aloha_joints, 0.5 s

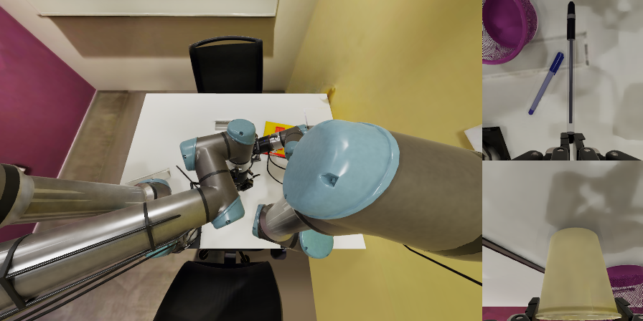R joints 73 -80 138 -117 -36 -127, 376 -12 72, -6 86 -50, -100 -7 0, 73. L joints 23 -103 128 -101 -108 122, 161 10 151, -38 9 -92, -13 -99 -4, 8. Camera 71 -14 764, 35 0 -94, 0 -100 0
[0.399, -1.803, 2.243, -1.769, -1.885, 2.136, 0.09, 1.273, -1.390, 2.409, -2.039, -0.632, -2.217, 0.84]

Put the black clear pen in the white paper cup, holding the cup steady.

[0.922, -1.370, 1.796, -1.335, -2.434, 2.367, 0.00, 1.273, -1.390, 2.409, -2.039, -0.632, -2.217, 0.83]
